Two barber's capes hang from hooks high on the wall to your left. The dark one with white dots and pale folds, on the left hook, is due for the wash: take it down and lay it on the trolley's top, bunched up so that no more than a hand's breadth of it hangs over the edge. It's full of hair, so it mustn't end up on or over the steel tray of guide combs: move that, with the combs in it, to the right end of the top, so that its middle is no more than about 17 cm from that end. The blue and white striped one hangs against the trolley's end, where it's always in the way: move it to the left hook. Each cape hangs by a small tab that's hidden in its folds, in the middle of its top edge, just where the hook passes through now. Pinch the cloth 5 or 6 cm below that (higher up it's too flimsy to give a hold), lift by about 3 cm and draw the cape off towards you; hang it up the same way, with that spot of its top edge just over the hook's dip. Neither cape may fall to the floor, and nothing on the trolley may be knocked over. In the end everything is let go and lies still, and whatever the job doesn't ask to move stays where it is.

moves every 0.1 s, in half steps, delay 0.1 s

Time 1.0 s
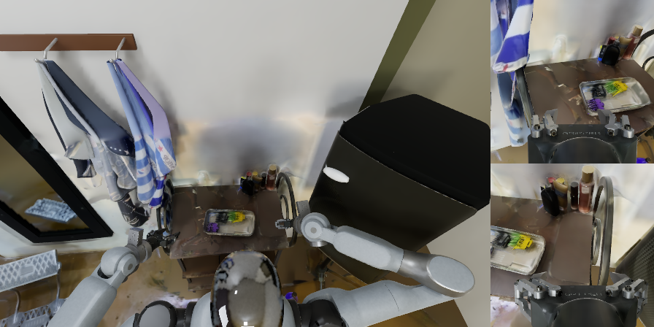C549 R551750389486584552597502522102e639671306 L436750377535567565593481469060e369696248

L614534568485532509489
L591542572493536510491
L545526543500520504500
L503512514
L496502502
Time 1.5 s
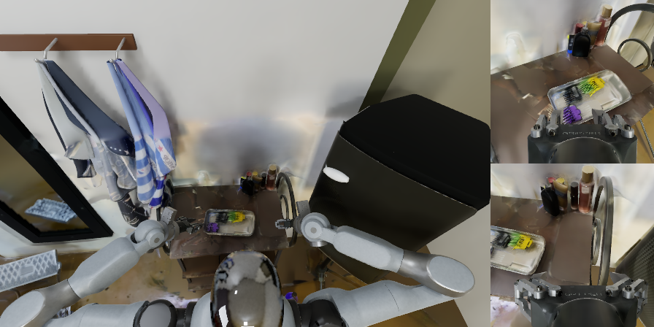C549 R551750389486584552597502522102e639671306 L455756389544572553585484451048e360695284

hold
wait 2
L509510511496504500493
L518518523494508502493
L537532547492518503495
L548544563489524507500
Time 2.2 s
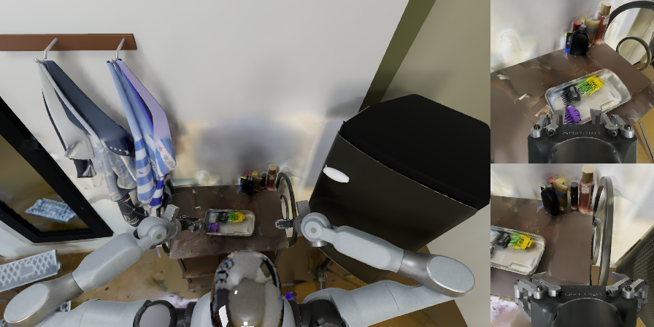C549 R551750389486584552597502522102e639671306 L460760393548574547582482445041e363692295

L545548573487532513500
L545548573487540515500
L531540574491542517500
L528538564491542517500
L522534556493542518500
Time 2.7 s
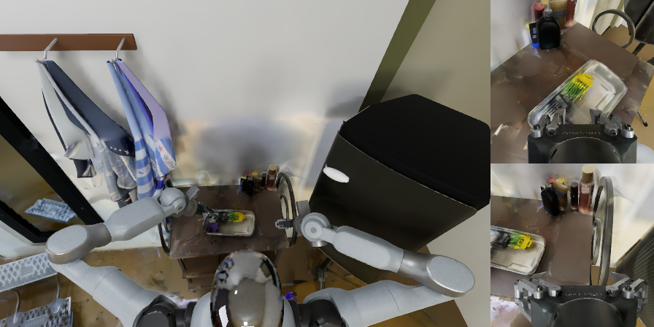C549 R551750389486584552597502522102e639671306 L473771407550584519558484420041e378679329

L522530554495544518500e605440603
L519528547495542518500e618436596
L515522549497544522500
L513522547497542520500
L517522545497542518500
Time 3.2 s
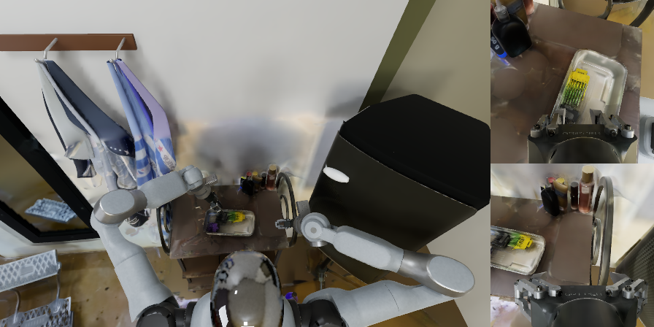C549 R551750389486584552597502522102e639671306 L481778416539592495522485404041e404669352

L513520539497538516500e609504553
L514516537497532514500e597510543
L506510530499522510500
L503508522500514506500
L497502512500506504500
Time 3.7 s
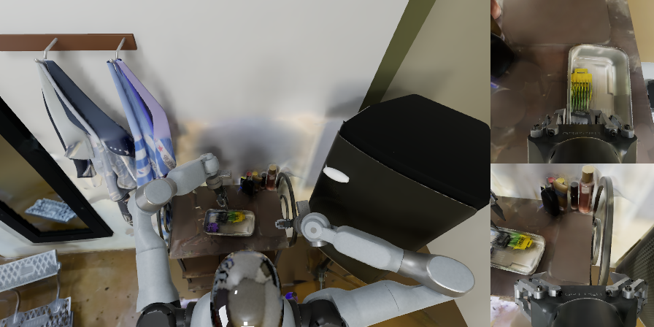C549 R551750389486584552597502522102e639671306 L484782423527595483497483401041e424671363

L500502504
hold
hold
L500514500
L502528500
L504542498
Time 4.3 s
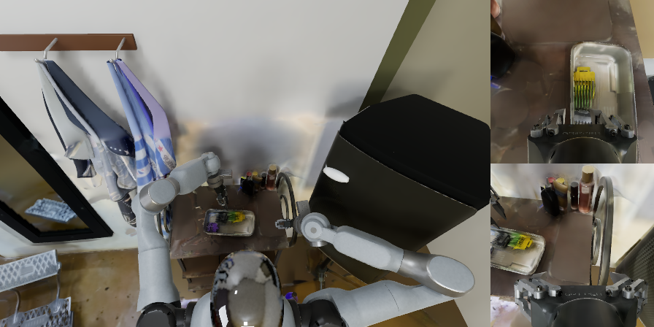C549 R551750389486584552597502522102e639671306 L484785423526595483497484401041e426673364

L506546498502500500500
L506548498e494536506
L506548494e494540506
L510540497
L508532503
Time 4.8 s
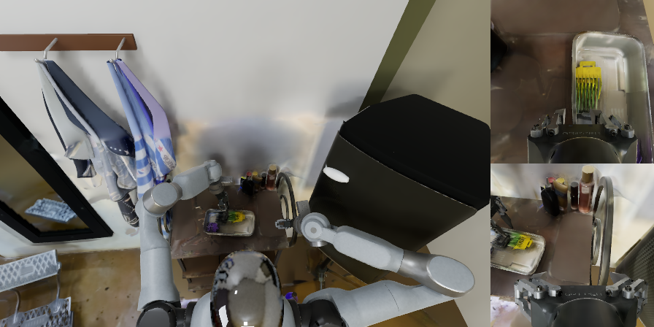C549 R551750389486584552597502522102e639671306 L485797423526595484497484401041e426680365

L508518503502500498460
L506506500500500498460
L504498498500500498471
L504498500500500500491
L504498500
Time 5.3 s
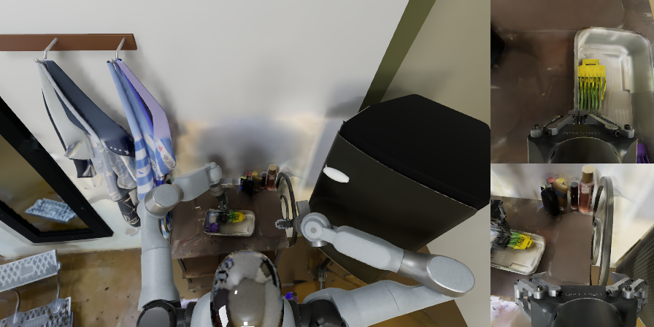C549 R551750389486584552597502522102e639671306 L486799423526595484497484401003e427682366

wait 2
L502488500
L502476500
L502466500
L502464500
L502476500e486496495
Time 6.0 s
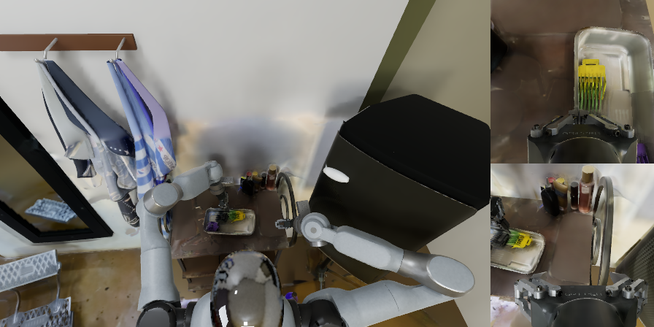C549 R551750389486584552597502522102e639671306 L486794423526595485497485401003e426680365

L502488498e488502497
L502496498
L502498498
L502496498
L502496498
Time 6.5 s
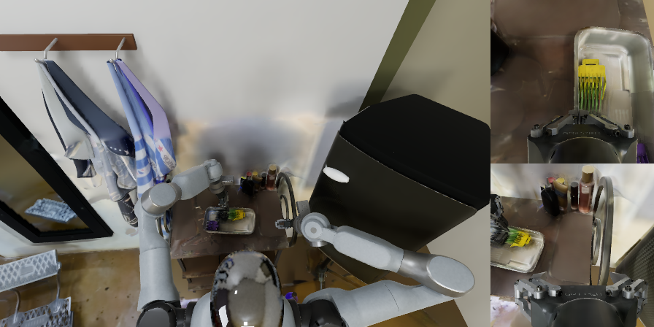C549 R551750389486584552597502522102e639671306 L486793423526595484497485401003e425680365

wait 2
L502496500500494498498
L504496498500490498498
L508498495500482500498
L514498493500476500498
L519496487500468500498
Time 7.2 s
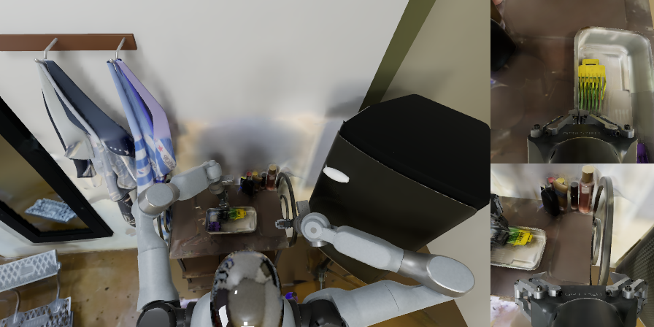C549 R551750389486584552597502522102e639671306 L488792423528595488510485402003e422679364

L519496487500462500498
L523496483498462498498
L525496482498462498498e495468492
L523498480498460500498e520438493
L515500481500462504498
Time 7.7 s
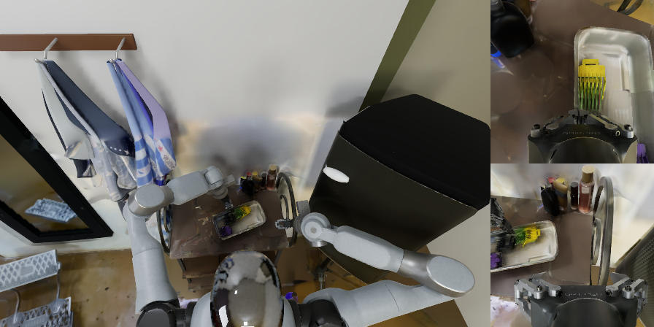C549 R551750389486584552597502522102e639671306 L494790421533594500546484413003e418675362

L513504481500462504498
L515506479498462502498e514468495
L522504477498462502498
L521504481500462502498
L525504480500462500498e526472498
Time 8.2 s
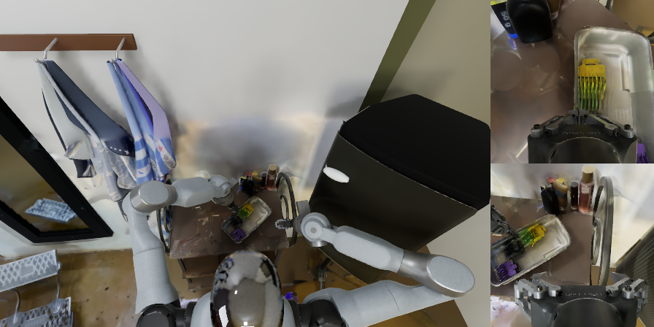C549 R551750389486584552597502522102e639671306 L499791418529595511575484436003e423666361

L531500480500462500498e534470500
L525504484500462504498
L525508482500460502498
L535504484500460500498
L537504482500462500498e495540514
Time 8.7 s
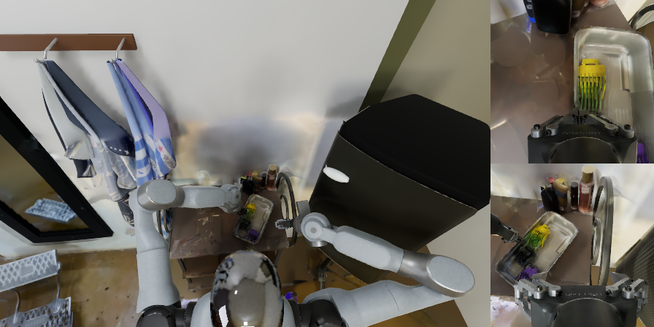C549 R551750389486584552597502522102e639671306 L506791414523595521594484469003e427666362

L539506487500462500498e464594522
L541508481498460498498
L541510483498466496498
L537510486498472496498e501582512
L523516489498478500498e505568508
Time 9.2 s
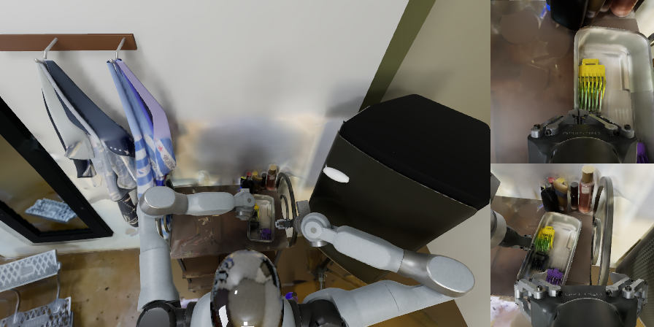C549 R551750389486584552597502522102e639671306 L515794411515595527599484500003e425683365

L518518495500484500498
L514522499502490498498
L506526500e498554500
L500518502e494548500
L500508498
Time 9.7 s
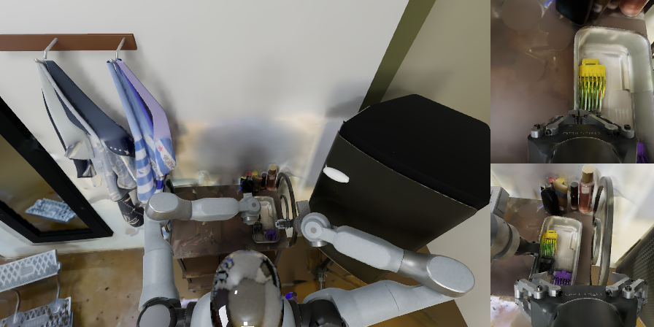C549 R551750389486584552597502522102e639671306 L518799411514595528598483509003e426694367

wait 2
L500504500
L500508500
L500508500500500502532
L498506500500500502532e500518500
L496506498498500502525e496518498
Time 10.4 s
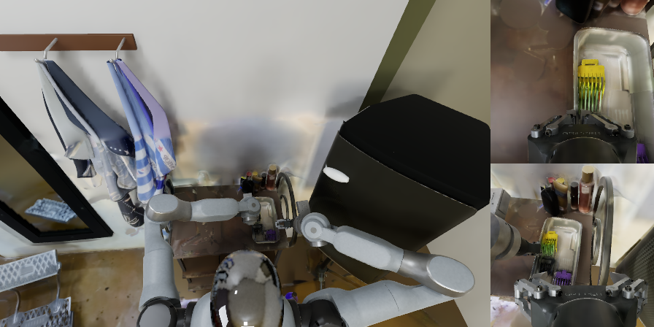C549 R551750389486584552597502522102e639671306 L518799411513595529598484508027e426697366

L496506496498498500508
L496504500
L496506498
L496506496
L496504498
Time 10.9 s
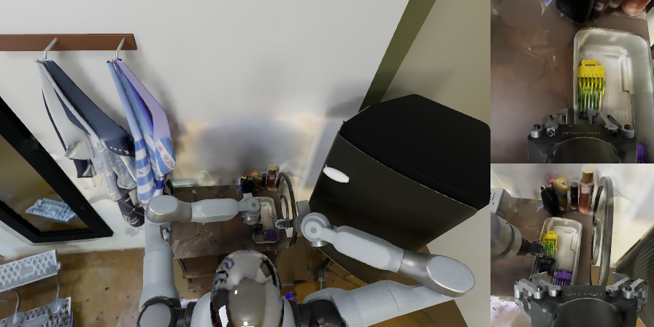C549 R551750389486584552597502522102e639671306 L518799411513595529598483509034e425698366

hold
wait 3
L499484492
L499468486
L499436478502502498500
L498416470e467478490
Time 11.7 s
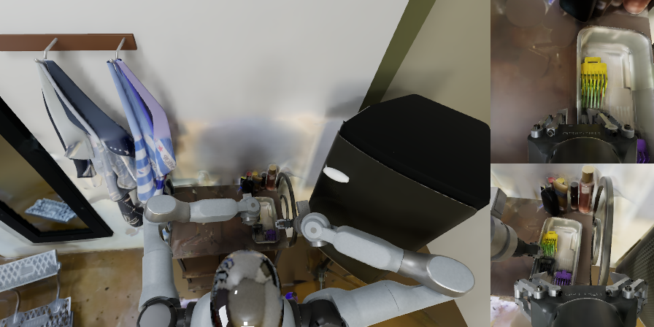C549 R551750389486584552597502522102e639671306 L516794408512595528598484509034e421696365

L486404467508510497506e447474482
L478404466514514495506
L452398469524524494500
L440392468533532492500
L430394467537534492500
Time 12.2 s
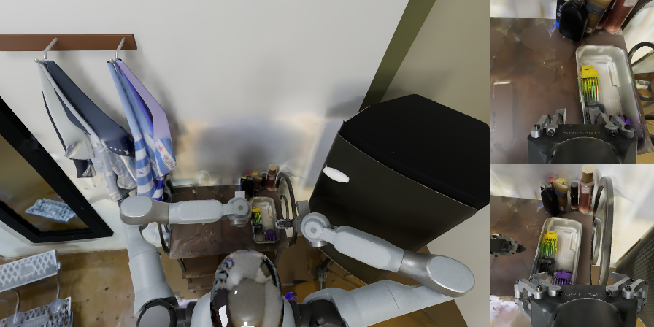C549 R551750389486584552597502522102e639671306 L505769403521588542598481492040e402688354

L436398464537536492500
L432400463537536492500
L430402465537536490500
L428400467535532490500
L424396469535530492500
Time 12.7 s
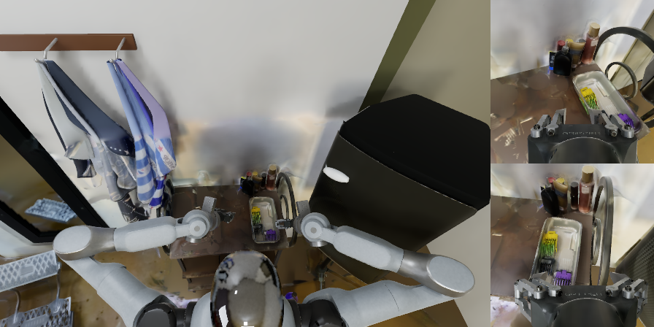C549 R551750389486584552597502522102e639671306 L486744396543569558588483456040e372687320

L423392475537526490500
L417394476535522490500
L415396478533516490500
L413394484531512490500
L411396484529510490500
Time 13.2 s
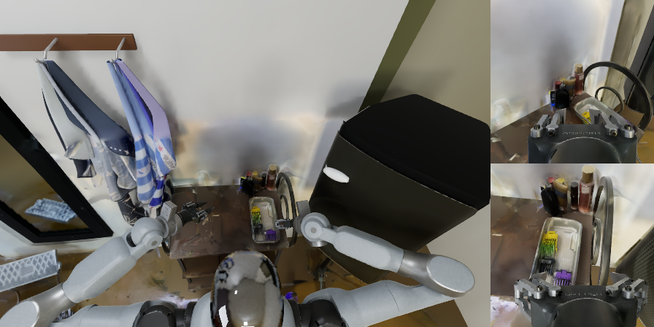C549 R551750389486584552597502522102e639671306 L466718389560546565576493435040e362698275

L404394490529504488500
L400394491527498488500
L400394491527496488500
L400394493525494488500e525510431
L396398493523490485500e524498439
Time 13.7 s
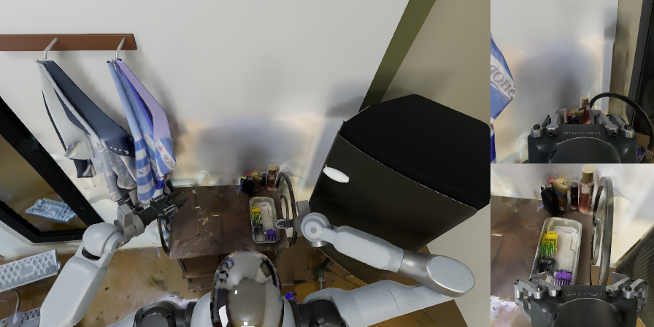C549 R551750389486584552597502522102e639671306 L443692386565523573575500433040e367708251

L394400493521488485500
L394402493521486485500
L396398497521486485500
L396398499521484485500e509492481
L393398505521482487500e503482486
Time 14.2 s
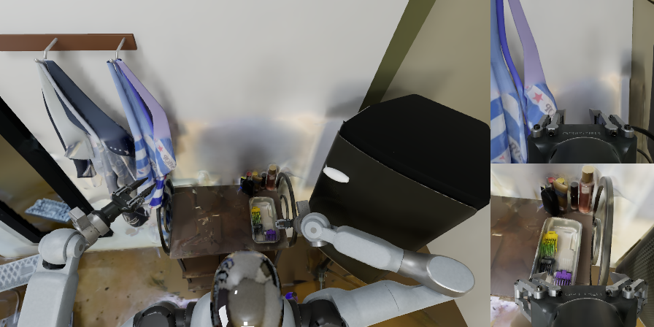C549 R551750389486584552597502522102e639671306 L418668384558501582582501442040e371709243

L391404509519480489500
L391404517519478489500
L392402521519478491500
L396404527517476491516
L394404531517474491516e482478531
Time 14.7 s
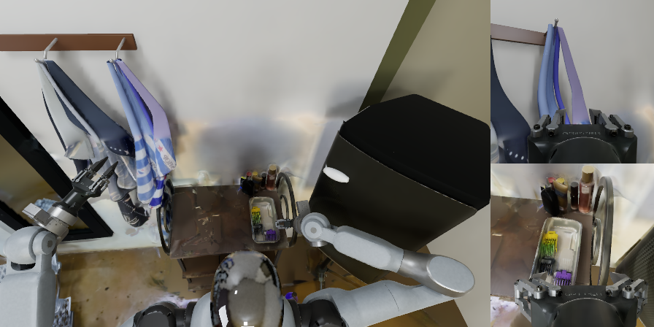C549 R551750389486584552597502522102e639671306 L391645389540484590591501460044e369707246

L397408537516474493526e482472537
L395412543514472495518
L398416551514470497526
L398416553514468497518
L412428552510472497523
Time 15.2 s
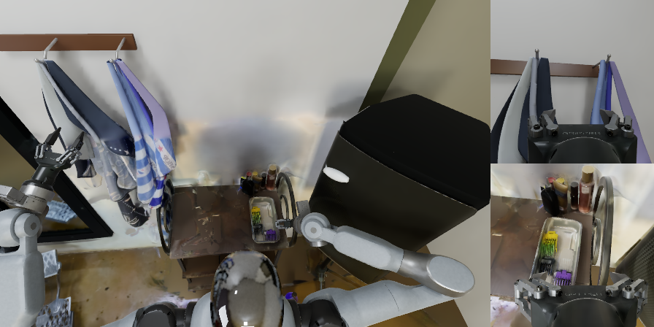C549 R551750389486584552597502522102e639671306 L366624402515472595599501485083e364702258

L423434547510474497514
L442452534508480497513
L458466523504488498507
L477482511502494500500
L490490501
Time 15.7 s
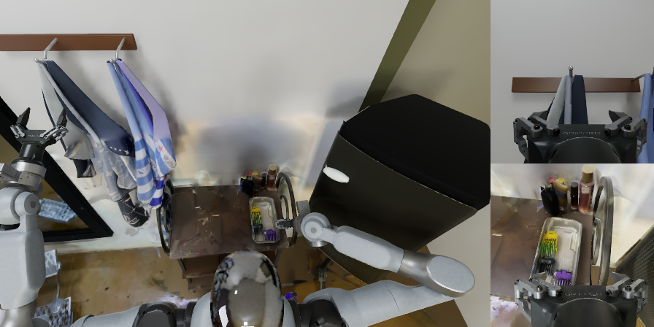C549 R551750389486584552597502522102e639671306 L353615410500467594600500500101e361699269

L498494498
L498496498
L498496498
L498496498
L498496498
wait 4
L499496516500496498500
L496494532500492498500
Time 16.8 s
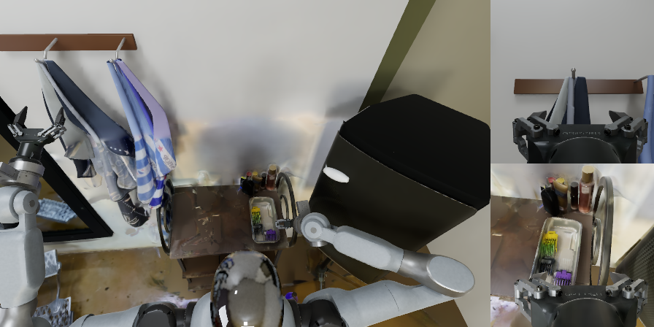C549 R551750389486584552597502522102e639671306 L352614411498466594600500502101e361698273

L498490558500488500500
L489490573500482500500
L493488576500486500500
L491488570500492500500
L484486565500494498500
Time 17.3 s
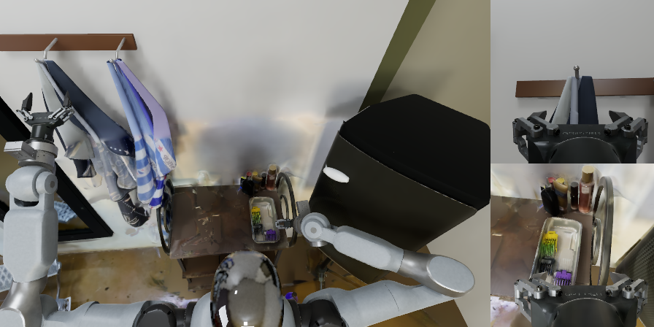C549 R551750389486584552597502522102e639671306 L351609427488465593599500513101e361694287

L482486563
L484484559
L482484557
L485488551
L487490543
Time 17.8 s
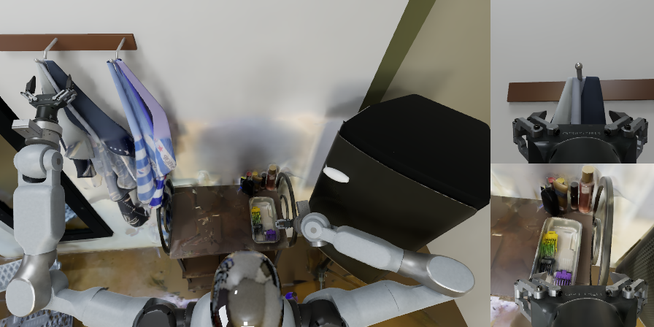C549 R551750389486584552597502522102e639671306 L348605441487465593599500514101e363690300

L491496521498498500460
L495502508498500500460
L496504502498500500460
L496502502500500500460
L498502500500500500460
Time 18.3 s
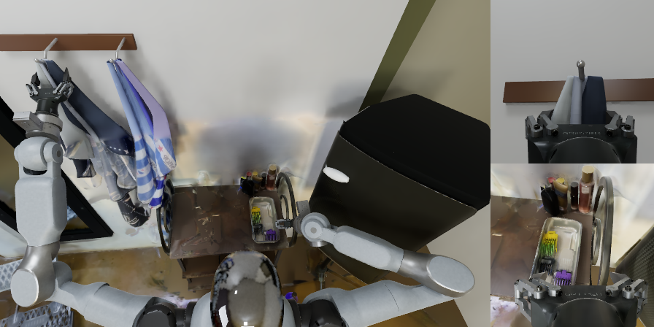C549 R551750389486584552597502522102e639671306 L347604444487466593599500514078e364689305

L500502500500500500460
L500502500500500500460
L500488502
L500472500
L500462500
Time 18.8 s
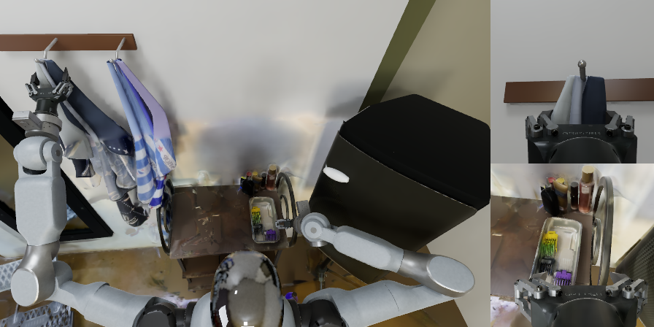C549 R551750389486584552597502522102e639671306 L347603445487467593599500514078e364688305

L500458496
L500470496e504482504
L500484496e500488498
L500496498
L498498498
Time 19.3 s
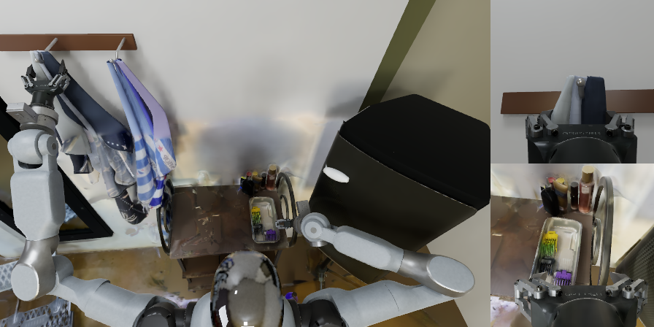C549 R551750389486584552597502522102e639671306 L347598445487466593599500514078e365685308

L498496498
L500496498
L500496498
L502496498
L500496498
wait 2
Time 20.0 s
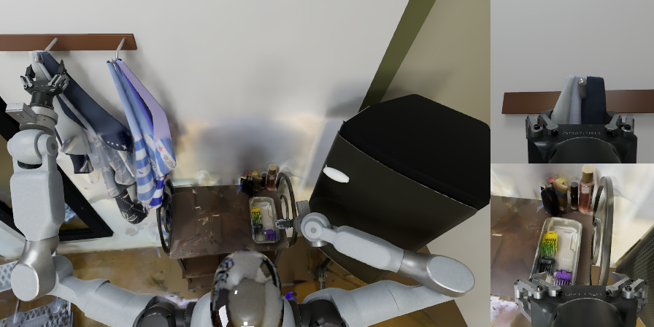C549 R551750389486584552597502522102e639671306 L347598444487466593599500514078e365685307

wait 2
L501500484
L502500470
L504498446
L509498430
L510490410
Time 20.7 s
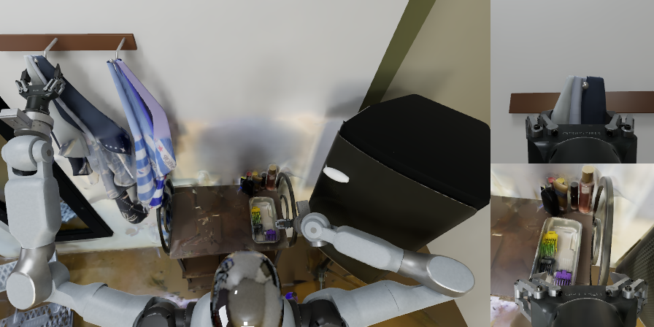C549 R551750389486584552597502522102e639671306 L346598435486466593599499514078e363687301

L514486403
L523460401
L526442408504502502490
L532410418508506503490
L525398427506508500490
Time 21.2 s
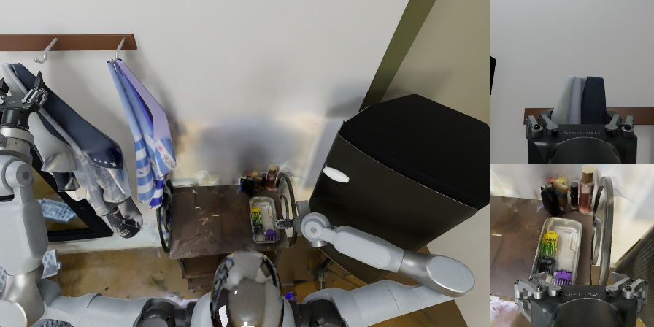C549 R551750389486584552597502522102e639671306 L350587411488465593599500513078e361687292

L526382434508508501490
L520386439508506501490
L520388441506504500490
L520386437506504500490
L530394444504504500490
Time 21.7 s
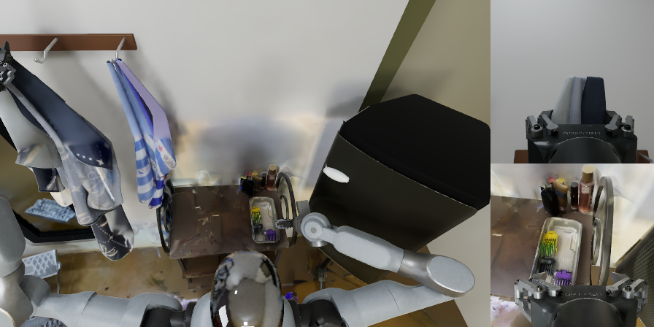C549 R551750389486584552597502522102e639671306 L359556395495458590600500505078e364671288

L538398448504504500490
L559406456504504500490
L573414463504502500490
L596430478502502500490
L609442485
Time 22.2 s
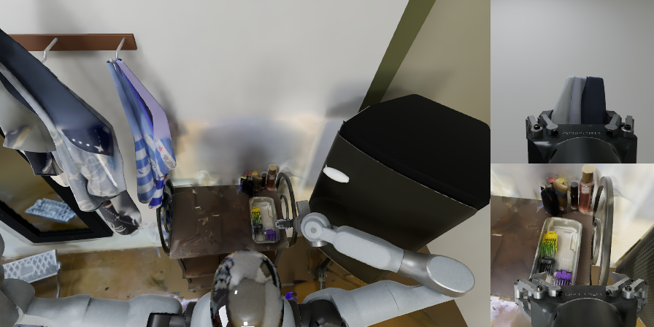C549 R551750389486584552597502522102e639671306 L376533383499454589600499501078e372651282

L621458496
L630466499
L636476507e541446481
L638480511e548442475
L630482509
